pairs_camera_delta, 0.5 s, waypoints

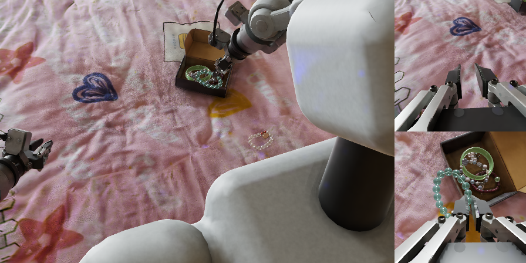R 53 -158 1204, -32 30 90, 62 -65 44, 9. L -359 27 1041, 15 -31 94, 98 16 -11, 19. Camera 1021, -1 -54 -84

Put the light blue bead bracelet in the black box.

R: position x=+7 y=-33 z=+48 rotation rx=+1.8 ry=+0.1 rz=+0.8 grip=-9 | L: position x=+0 y=+0 z=+0 grip=+2
